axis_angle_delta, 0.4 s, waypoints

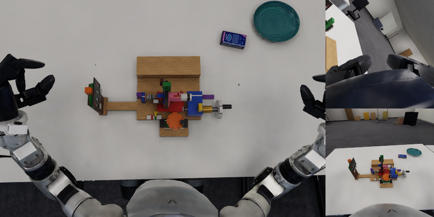R 315 -280 365, 59 81 -3, 45 -30 84, 23, tips -19 64 119, -20 103 119, -53 46 56. L 317 262 391, 59 -79 -15, 46 18 87, 25, tips 7 67 123, 13 107 122, 51 52 62. Camera 147 23 832, 22 1 -98, 3 -100 0

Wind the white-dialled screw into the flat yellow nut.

right position: 0.1 0.5 0.0; rotation: -0.01 0.16 0.99 1.4; gripper: 3.0; index: 0.0 -0.1 0.0
left rotation: 0.49 -0.85 0.18 0.1; gripper: 3.0; thumb: 0.0 0.0 0.0; index: 0.0 0.0 0.0
